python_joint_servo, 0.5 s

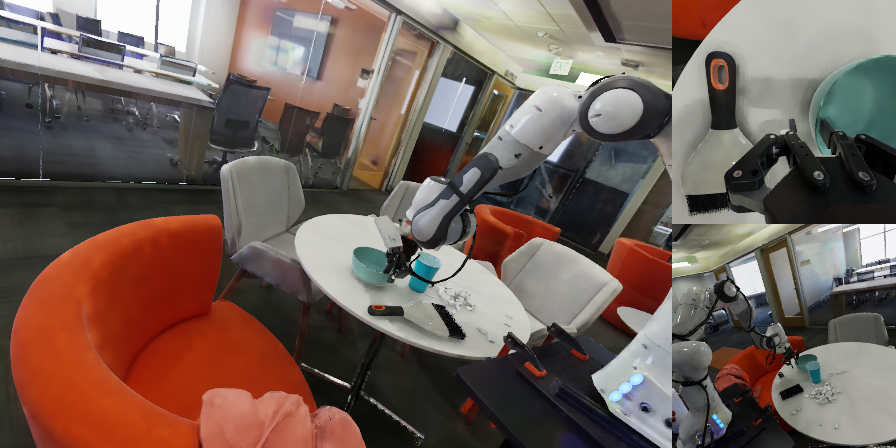R joints 34 46 -16 -119 17 171 110, 579 146 72, 18 -6 -98, 95 -24 18, 36. Camera -75 892 558, 75 -56 -37, -48 -83 30
arm.servo_j([0.595, 0.809, -0.272, -2.069, 0.303, 2.990, 1.921])
arm.gripper.move(0.036)

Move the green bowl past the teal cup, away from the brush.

arm.servo_j([0.577, 0.879, -0.259, -2.003, 0.307, 3.013, 1.925])
